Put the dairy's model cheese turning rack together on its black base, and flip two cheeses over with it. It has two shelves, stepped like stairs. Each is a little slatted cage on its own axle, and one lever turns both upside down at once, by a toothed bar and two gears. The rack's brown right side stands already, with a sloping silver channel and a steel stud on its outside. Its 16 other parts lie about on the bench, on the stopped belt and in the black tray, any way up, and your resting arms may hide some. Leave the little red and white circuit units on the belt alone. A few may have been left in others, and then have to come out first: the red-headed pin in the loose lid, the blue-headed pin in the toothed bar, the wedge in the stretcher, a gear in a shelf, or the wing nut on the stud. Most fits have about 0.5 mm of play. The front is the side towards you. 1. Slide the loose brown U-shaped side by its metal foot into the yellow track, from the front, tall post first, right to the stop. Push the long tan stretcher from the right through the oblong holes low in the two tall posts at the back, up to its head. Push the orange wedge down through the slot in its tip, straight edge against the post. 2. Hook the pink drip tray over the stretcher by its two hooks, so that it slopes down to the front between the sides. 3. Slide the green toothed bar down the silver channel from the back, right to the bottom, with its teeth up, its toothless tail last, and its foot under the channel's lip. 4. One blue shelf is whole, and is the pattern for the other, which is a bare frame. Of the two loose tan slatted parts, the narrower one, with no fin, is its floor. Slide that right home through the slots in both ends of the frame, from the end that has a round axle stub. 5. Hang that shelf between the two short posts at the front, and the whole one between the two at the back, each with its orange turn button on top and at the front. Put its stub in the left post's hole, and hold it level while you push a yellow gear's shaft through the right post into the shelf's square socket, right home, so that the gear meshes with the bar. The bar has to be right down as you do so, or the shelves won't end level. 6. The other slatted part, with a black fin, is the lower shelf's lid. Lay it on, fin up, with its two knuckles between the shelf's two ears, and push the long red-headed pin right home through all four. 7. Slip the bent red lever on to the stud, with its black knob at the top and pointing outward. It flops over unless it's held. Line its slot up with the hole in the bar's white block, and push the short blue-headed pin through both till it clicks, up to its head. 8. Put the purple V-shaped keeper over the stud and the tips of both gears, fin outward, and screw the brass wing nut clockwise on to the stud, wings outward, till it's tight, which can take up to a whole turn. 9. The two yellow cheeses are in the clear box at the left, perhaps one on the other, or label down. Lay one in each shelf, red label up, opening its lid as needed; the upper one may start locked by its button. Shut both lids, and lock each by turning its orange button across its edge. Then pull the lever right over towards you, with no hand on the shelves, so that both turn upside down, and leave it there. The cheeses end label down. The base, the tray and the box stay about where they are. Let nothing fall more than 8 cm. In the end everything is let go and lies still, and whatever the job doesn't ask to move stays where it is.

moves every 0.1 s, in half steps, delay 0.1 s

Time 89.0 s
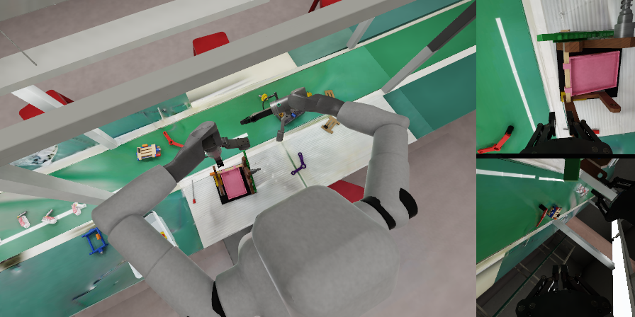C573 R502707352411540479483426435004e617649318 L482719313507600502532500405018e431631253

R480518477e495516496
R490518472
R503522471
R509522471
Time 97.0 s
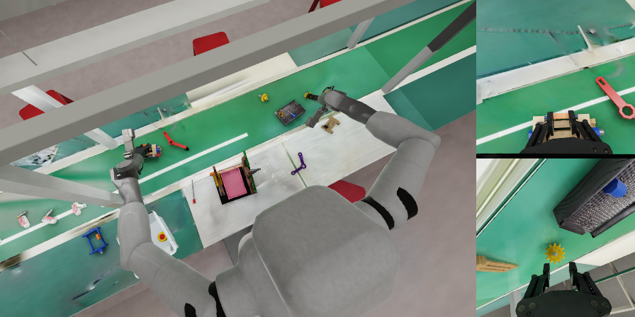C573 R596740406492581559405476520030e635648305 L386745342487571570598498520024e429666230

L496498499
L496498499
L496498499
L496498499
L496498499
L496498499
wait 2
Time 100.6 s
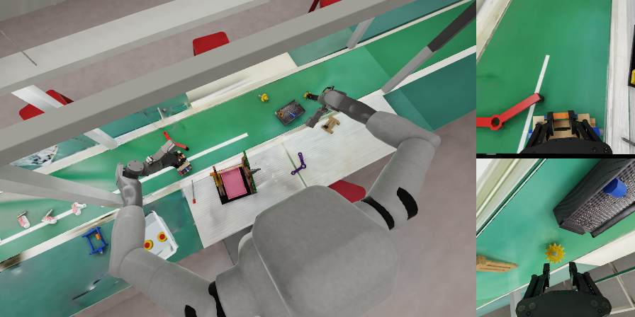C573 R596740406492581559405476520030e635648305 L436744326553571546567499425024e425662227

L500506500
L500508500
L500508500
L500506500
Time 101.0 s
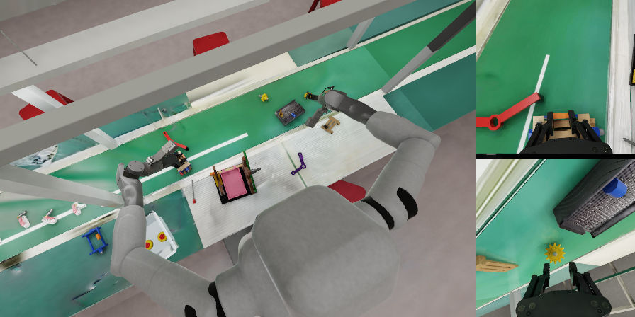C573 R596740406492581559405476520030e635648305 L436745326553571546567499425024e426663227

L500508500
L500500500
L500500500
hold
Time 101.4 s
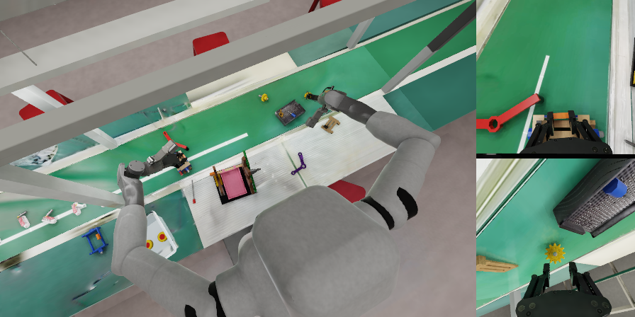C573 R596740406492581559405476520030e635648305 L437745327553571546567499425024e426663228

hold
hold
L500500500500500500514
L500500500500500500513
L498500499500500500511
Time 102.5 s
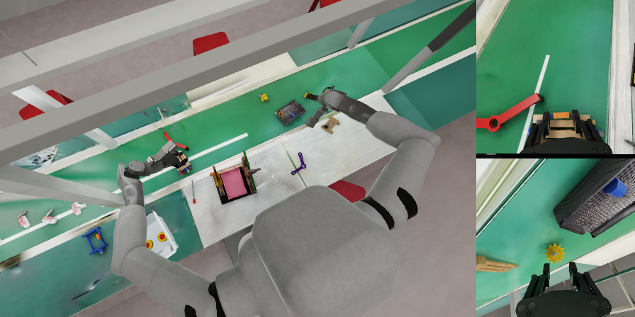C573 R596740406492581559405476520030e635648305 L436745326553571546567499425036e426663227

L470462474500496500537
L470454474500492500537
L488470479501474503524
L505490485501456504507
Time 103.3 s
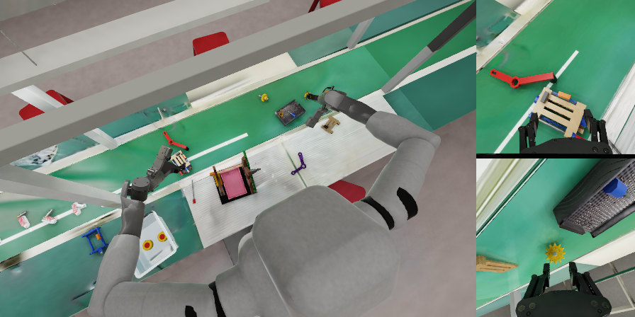C573 R596740406492581559405476520030e635648305 L431738319522573565594502465072e421659203

L529504474501446503500e526540456
L529504474500444500500
L531506476500444500500
L529506480503444499500
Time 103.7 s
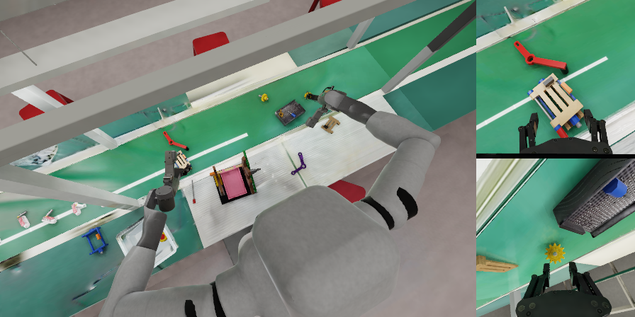C573 R596740406492581559405476520030e635648305 L433739314490573567600505508072e426666195

L531510482504444495500
L528512484504444495500
L527514488504452495500e572574512
L526514489504460493500e570566510
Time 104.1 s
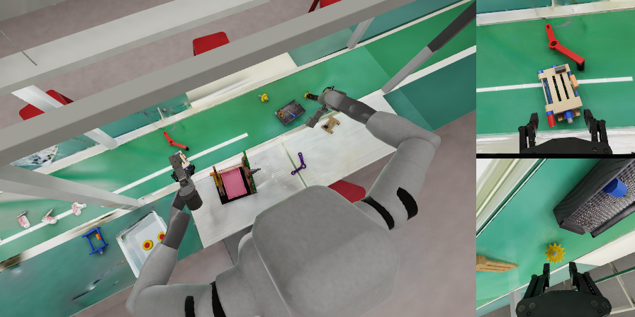C573 R596740406492581559405476520030e635648305 L436740310464572560588504548072e436679196

L516512490504468495500
L511510493501478496500
L505506497501490498500
hold
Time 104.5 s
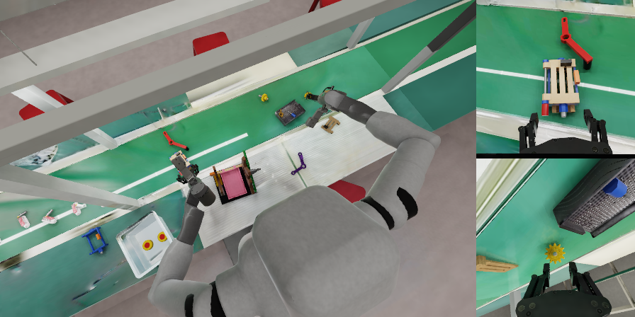C573 R596740406492581559405476520030e635648305 L440742308455572553576501565072e445688198

hold
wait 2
L494506506500502500500
L489512513500504500500
L481516521500506500500
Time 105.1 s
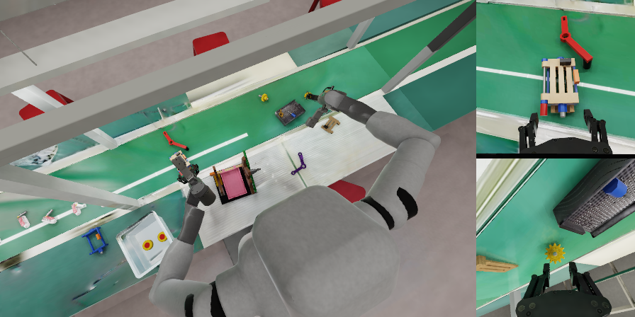C573 R596740406492581559405476520030e635648305 L439744309455572553577500564072e445688199

L475520528499510502500
L473522525499506502500
L479524521e508508515
L489516515e512508510
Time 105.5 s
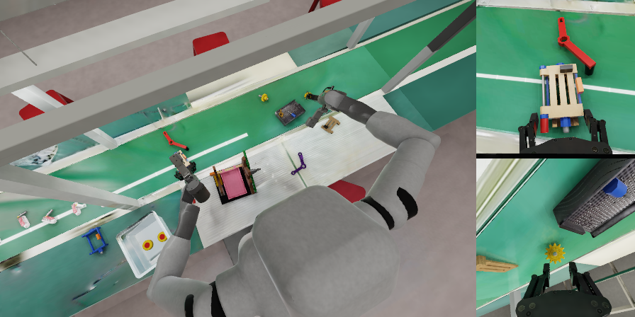C573 R596740406492581559405476520030e635648305 L435748314457572555580501560072e444687201

L493510508
L496502505500500500460
L499498504502500501460
L499498502502500501460
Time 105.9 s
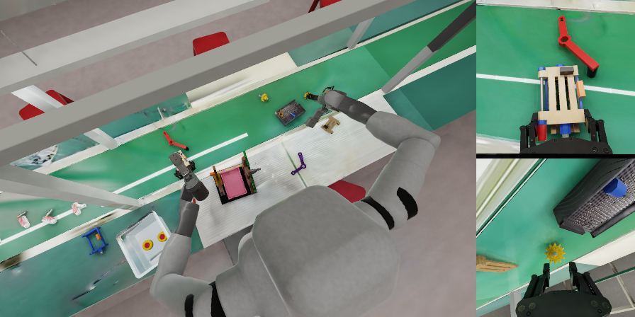C573 R596740406492581559405476520030e635648305 L434750315457572555580501561068e445688203

L499498502500500500460
L500500500500500500460
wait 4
R500500500500510506500
R500500500500518515500
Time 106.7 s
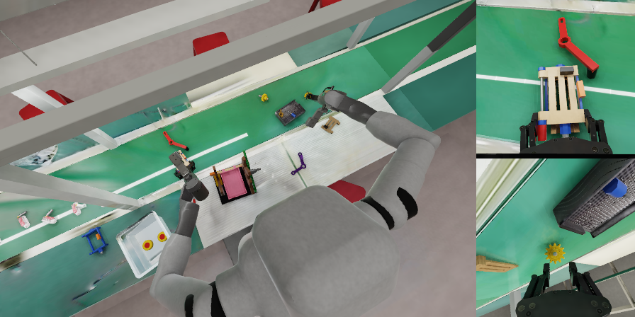C573 R596740406492580559405475521030e636648305 L434750316457571555579500561068e445688203

R501504498499528523500
R503504499499538529500
R503504497500544534500
R501506496499548537500
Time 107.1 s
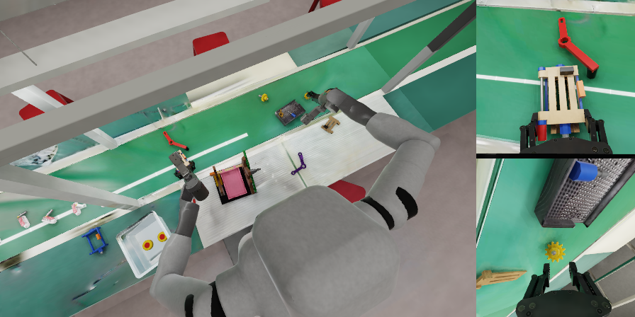C573 R596739407492579561420458543030e636650304 L434750316457571555579500561068e445688203

R501508496499548537500
R501504498501548538500
R501504496498550539500
R501506496499550537500
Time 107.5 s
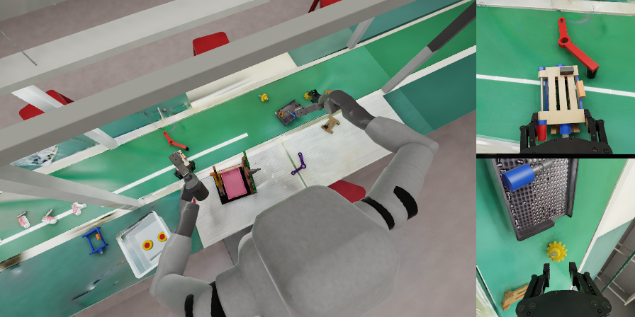C573 R597740407492577564456440567030e637653302 L434750316457571555579500561068e445688203

R499504497499550535500
R497506495499548537500
R498502499501550538500e492540479
R503504499499552535500e488546479
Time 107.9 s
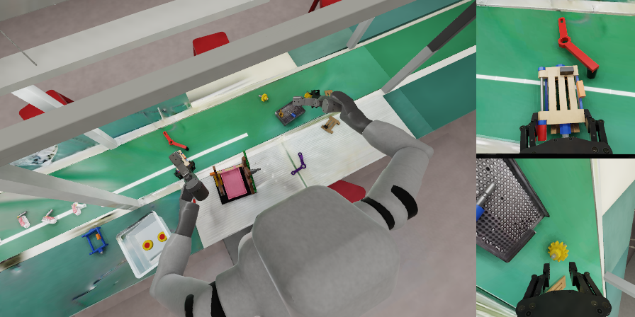C573 R597740407496575566501434575030e636657299 L434750316457571555579500561068e445688203

R499506497499552537500
R499504497499552535500
R498504499497552535500
R496504499497552535500
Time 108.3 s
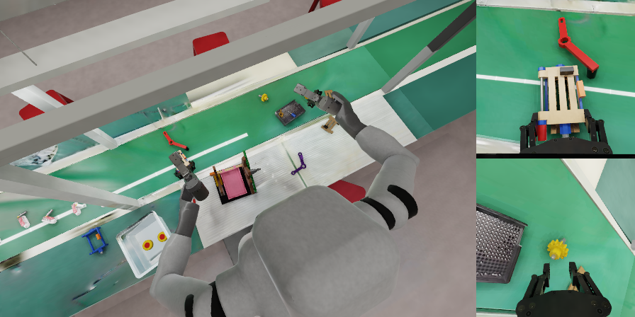C573 R597740407502575566546441566030e632667296 L434750316457571555579500561068e445688203

R499502502500554534500
R500504500498556533500
R500504500498556533500
R499502502498556533500
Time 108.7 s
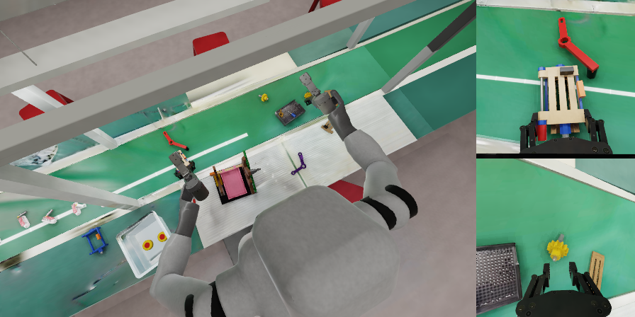C573 R597740408510577563581457540030e622678293 L434750316457571555579500561068e445688203

R497500503499550529500
R494498505499544525500
R495498503498532518500
R495498503500522515500
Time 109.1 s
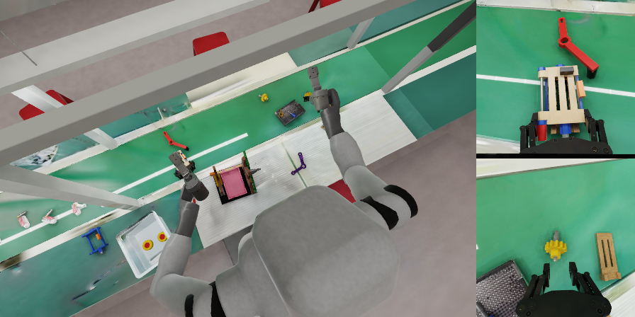C573 R596740408516580558596473510030e607686292 L434750316457571555579500561068e445688203

R500500500500512506500
hold
hold
hold
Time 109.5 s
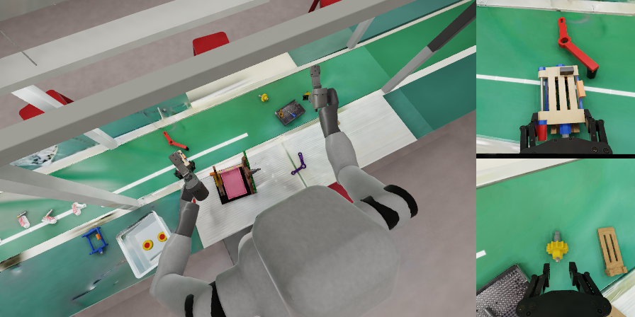C573 R596740408517580557597478503030e602687293 L434750316457571555579500561068e445688203

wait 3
R501508503
R502516507
R501526511503502499500
R502532515504504499500
R502534515
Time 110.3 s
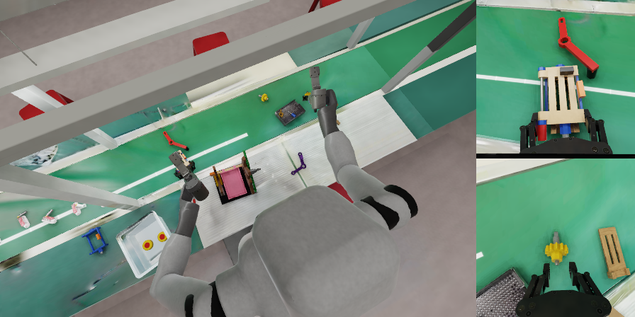C573 R597744410518580557597477501030e601686294 L434750316457571555579500561068e445688203

R503526518
R502514515
R503506509
R501500504502500501470
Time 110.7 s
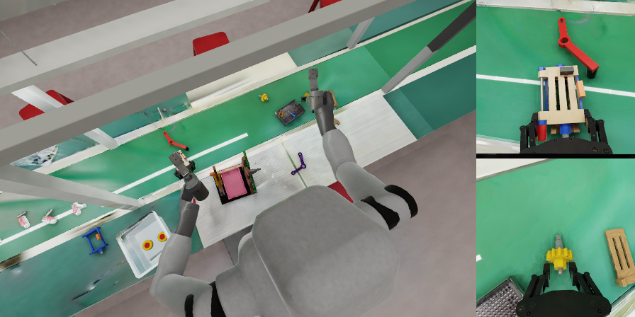C573 R597749412519580557597477500030e600685296 L434750316457571555579500561068e445688203

R501498504500500500470
R501498504500500500482
R499498504503500499484
R499498502503498499484
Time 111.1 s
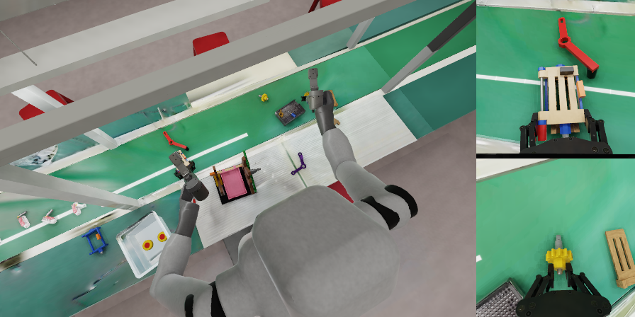C573 R597749413519580557597477500018e599685297 L434750316457571555579500561068e445688203

R500498500500498500484e508498500
hold
R504500501
hold
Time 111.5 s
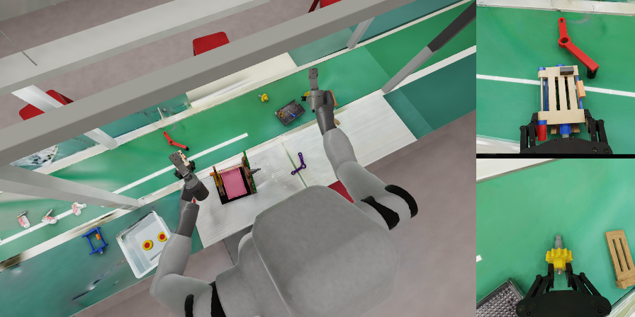C573 R597749413518580557597477500018e600685297 L434750316457571555579500561068e445688203

hold
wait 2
R502478501 L502478501
R500458500 L502458501
R489454488506490506490 L509438505507510498490
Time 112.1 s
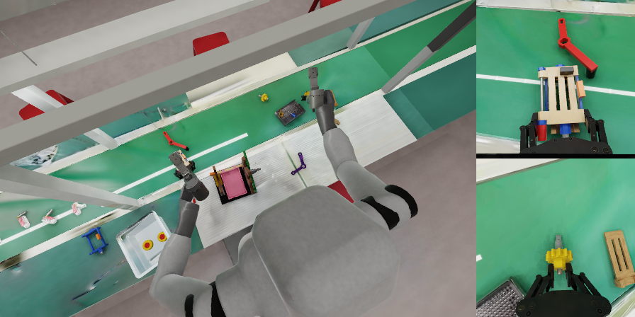C573 R597746413518580557597477501018e602685296 L434748315457572555580501561068e444688202

R475460473511478512490 L517426507511520497490
R464468442508460513490 L532426506511538497490
R449468423508448515490 L547428511514552496490
R443476409502444513490 L549436509511556497490e457448463
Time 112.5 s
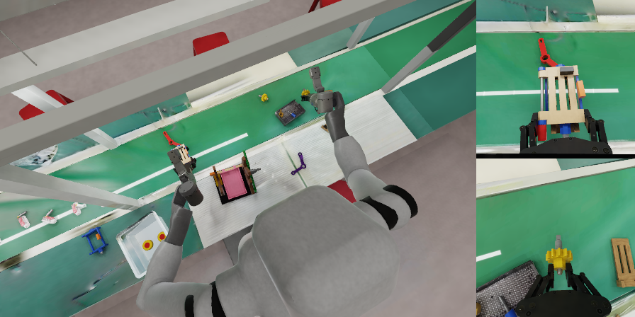C573 R589737406497577564597487520018e613685287 L440733317473568568591494542068e438681197

R434482402496442511490 L551442510507556498490e464452476
R431484399495440509490 L555446511508556496490
R430488396494440511490 L552444514509558499490
R429492394494442511490 L553446510509558499490
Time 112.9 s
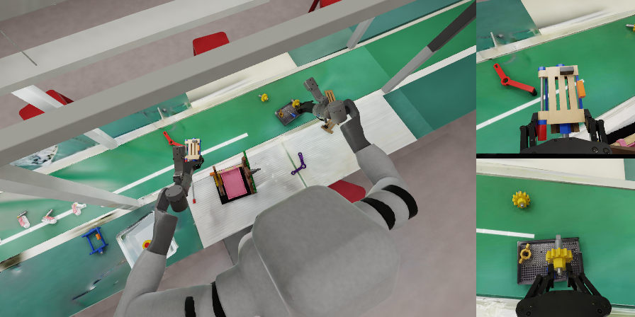C573 R574732387462575554580497559018e633677279 L453721320508563577599489499068e429671192

R431492394494442511490 L551446510509556499490
R427490393496442511490 L551448510509556499490
R430488396498442512490 L552448508509556497490
R429490394500442515490 L551456497509556497490e493496536
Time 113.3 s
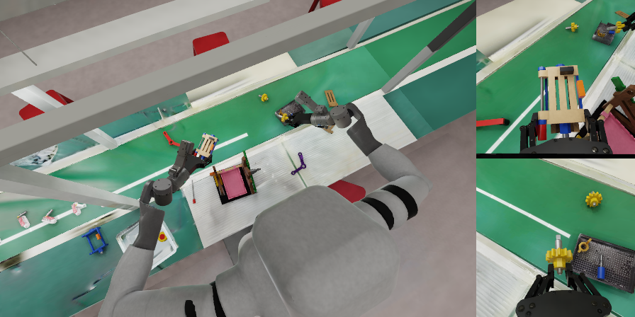C573 R558728365437571531548505588018e642668278 L467711321542558570589489456068e424664196

R430488396502442515490 L553462492509556497490e498502539
R428484396503442516490 L554474481511554497490
R429482398505444516490 L548484473513556500490
R431482401507446519490 L544496466511552499490
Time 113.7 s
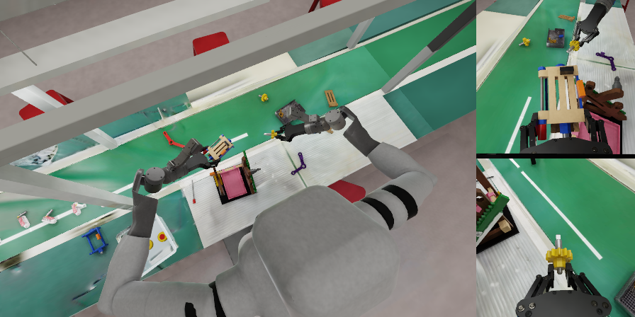C573 R543726343422563501507507600018e643666281 L479704316570552549562492422068e423663204

R428480402506446521490 L539498470511546499490
R440484418507456517490 L527514479506532500490
R450486434508466515490 L516524490504520499490
R457492457503480509490 L508532496502510501490
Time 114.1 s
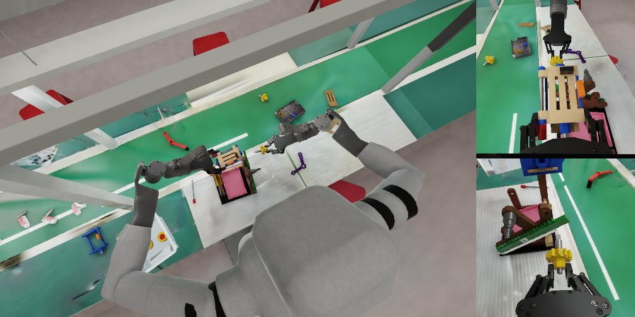C573 R531722325419553476472500596018e638670284 L486706310582550530536498407068e423664210

R459496477501492504490 L501534503
R476496490 L499520502
R491496495 L500508500
hold
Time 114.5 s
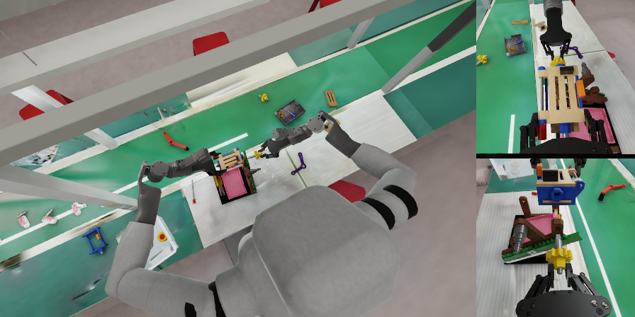C573 R525722320419551471465498594018e635672285 L486711310582550528533499406068e424665212

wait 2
R494502498 L501510503
R490504497 L499518502
R493502496 L501524498501500498490
L499524497
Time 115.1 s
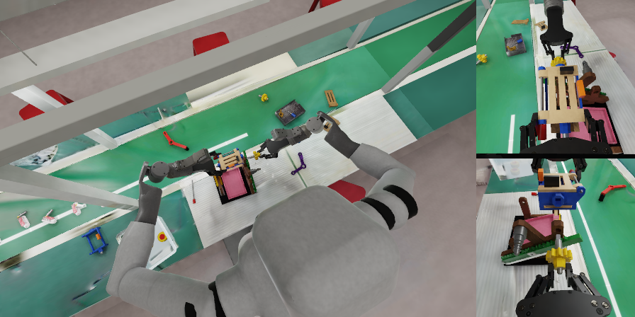C573 R523722320419551471465498594017e634673285 L487713310582549528533499406068e425666212

L499526497
Re505490510 L500524500
Re505490510 L500516500
L500506500e496492501
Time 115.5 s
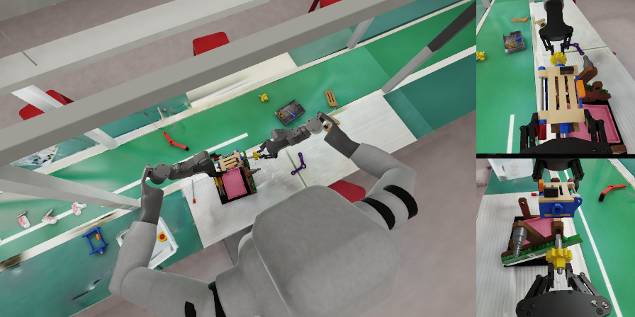C573 R523722320419551471466499594017e635672286 L486717310583549528533499406068e425668212

Le494490500
hold
hold
hold
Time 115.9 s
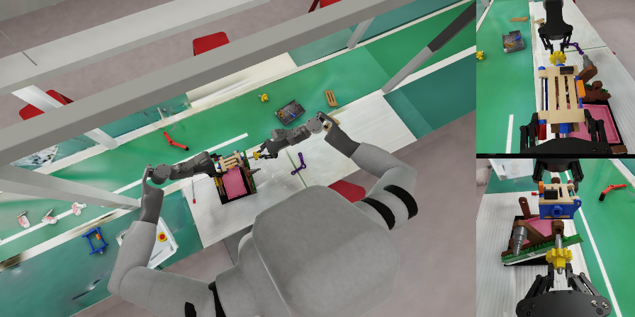C573 R523722320419551471466499594018e635672286 L487718310583549528533499406068e425667213

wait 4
L496500499501500503490
L494502498501498504490
hold
L501500496498502506490
L501502498497502510490
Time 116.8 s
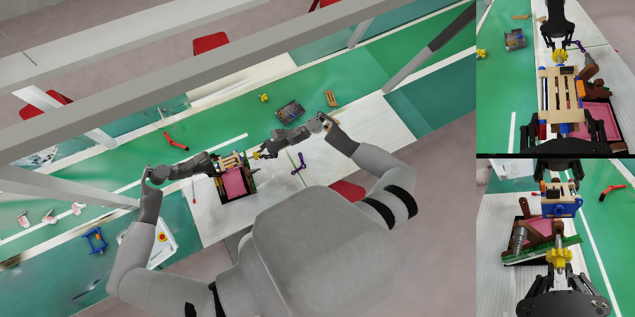C573 R523722320419551471466498594017e635672286 L485718310581551529534500406068e424666212

L501500498497502510490
L501502498497500510490
L501502498497500510490
L501502498497502510490e491482508
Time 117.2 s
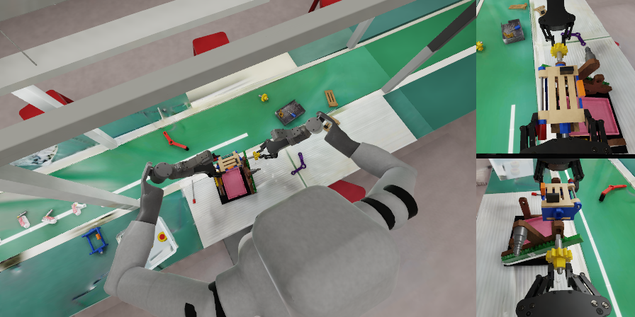C573 R523722320419551471466498594018e635672286 L485719309577557528534500406068e424665213

L500502500496502511490e491482510
L501502498496500511490
L502500501497500510490
L501502498497500510490
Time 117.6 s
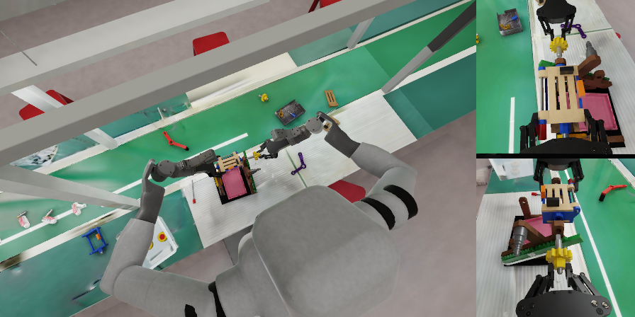C573 R523722320419551471466498594018e635672286 L485720309573563526534499406068e423662214

L501502498496502511490
L503502499496502511490
L500500500498502508490
L498500499500500506490
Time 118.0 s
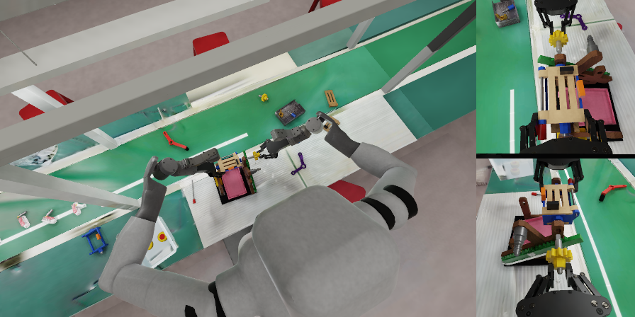C573 R523722320419551471466498594018e635672286 L484720309568569524534499406068e422661216

hold
hold
hold
hold
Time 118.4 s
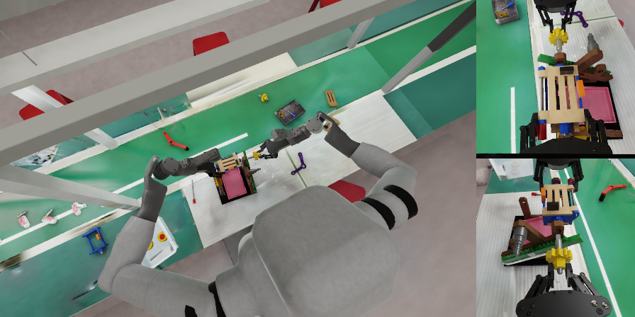C573 R523722320419551471466498594018e635672286 L484720309567571524534500406068e422661216

R498498499497502501490
R494496498495502503490
hold
hold
hold
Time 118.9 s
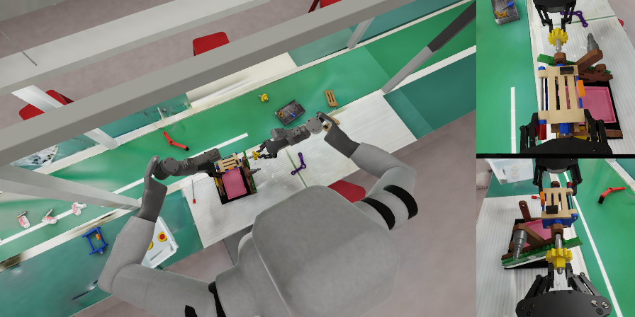C573 R523721319418549471466500594018e635672286 L484720309566571524534500406068e422661216

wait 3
R498500499500500500508
R494500498
R490500497
R490500497
R489500496
